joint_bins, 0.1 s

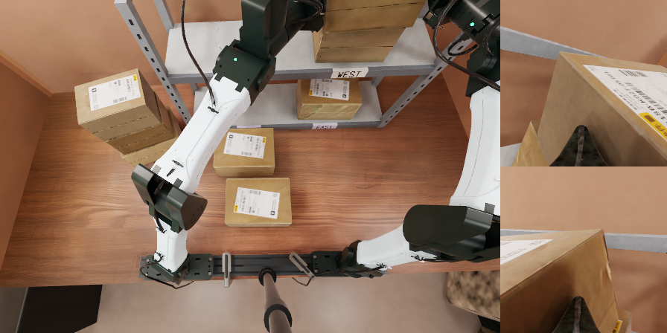R joints -18 102 113 -14 -45 4, 504 -307 497, 90 44 -1, 43 -89 -13, 0. L joints -33 122 130 -6 7 -26, 519 -120 477, 77 -64 3, -59 -69 42, 0. Camera 50 10 786, 33 3 -94, -2 -100 -4

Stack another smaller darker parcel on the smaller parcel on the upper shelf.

127 133 128 132 126 129 0 128 134 127 135 127 124 0
